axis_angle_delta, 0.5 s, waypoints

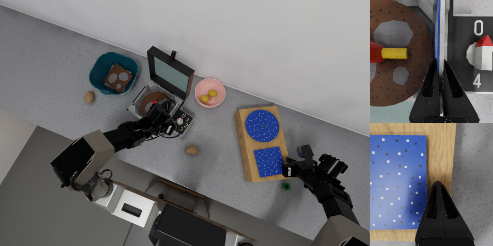R 405 -346 113, 43 26 -86, 51 -86 0, 0. L 379 190 127, 60 -12 -79, -20 -98 0, 6. Camera 204 38 907, 22 9 -97, 38 -92 0

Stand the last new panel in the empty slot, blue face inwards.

left position: 0.0 0.0 0.2; rotation: -0.46 -0.89 -0.02 0.2; gripper: 2.6
